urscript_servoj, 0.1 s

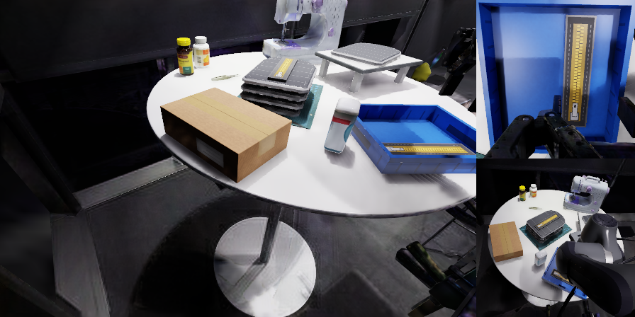R joints -7 -15 5 -155 3 137 -63, 391 -15 120, -1 0 -100, -87 50 1, 61. Camera 289 508 273, 64 -44 -63, -54 -84 4
servoj([-0.1196, -0.2700, 0.0868, -2.6975, 0.0508, 2.3883, -1.1021])
rq_move(78)

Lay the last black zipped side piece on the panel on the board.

servoj([-0.1198, -0.2360, 0.0891, -2.7237, 0.0497, 2.4650, -1.0995])
rq_move(79)
